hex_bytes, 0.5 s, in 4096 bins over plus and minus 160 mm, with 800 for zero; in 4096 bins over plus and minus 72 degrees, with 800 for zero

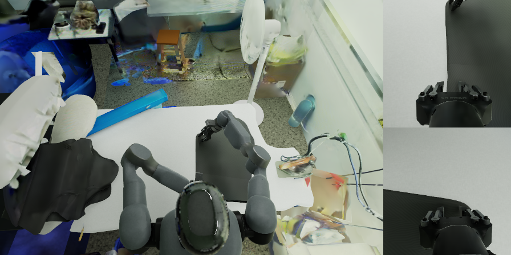R 42 1397 743, -51 86 0, -15 -9 98, 37. L 22 1379 444, -2 86 50, 100 4 -4, 35. Camera 1412, -1 86 51, 100 1 0

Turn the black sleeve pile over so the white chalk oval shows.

8037FF7FB800800800A637B0804876803800801A57
